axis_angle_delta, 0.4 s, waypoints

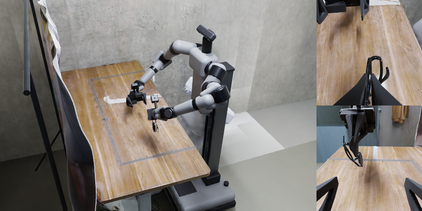R 401 -76 149, 1 100 0, 100 -1 0, 89. L 355 71 163, -9 -82 -57, -99 12 -2, 6. Camera 856 1487 1252, -29 -77 -56, -94 35 0

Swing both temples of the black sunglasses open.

right position: 0.0 0.0 0.0
left position: 0.4 -3.7 2.4; rotation: -0.99 0.15 0.00 17.0; gripper: 0.0
